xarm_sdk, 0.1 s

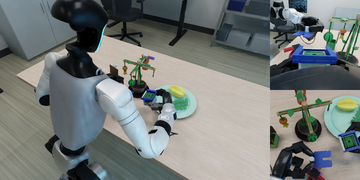R 248 -90 116, -23 97 -11, 97 24 8, 47, tips -36 55 134, -38 110 127, -59 42 53. L 185 35 144, 7 -100 4, 100 7 -1, 12, tips 23 74 117, 24 95 119, 54 44 49. Camera -220 -413 694, 55 48 -68, 66 -75 0
right.set_servo_cartesian([248.1, -90.2, 116.5, 143.9, -81.8, 139.9])
right.set_gripper_position(421)
right.move_thumb(-35.8, 55.1, 134.5)
right.move_index(-37.9, 109.8, 127.0)
right.move_middle(-59.1, 42.1, 53.0)
left.set_servo_cartesian([184.7, 34.6, 143.5, -14.4, 87.8, -100.1])
left.set_gripper_position(108)
left.move_thumb(23.4, 74.5, 116.5)
left.move_index(23.6, 94.8, 118.8)
left.move_middle(54.4, 44.2, 48.6)

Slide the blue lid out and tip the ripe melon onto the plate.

right.set_servo_cartesian([277.2, -99.6, 114.4, 163.3, -73.6, 126.4])
right.set_gripper_position(0)
right.move_thumb(-35.8, 55.5, 134.4)
right.move_index(-38.1, 110.4, 127.1)
left.set_servo_cartesian([184.8, 34.6, 143.3, -14.4, 87.8, -100.1])
left.set_gripper_position(0)
left.move_index(23.7, 95.0, 118.9)
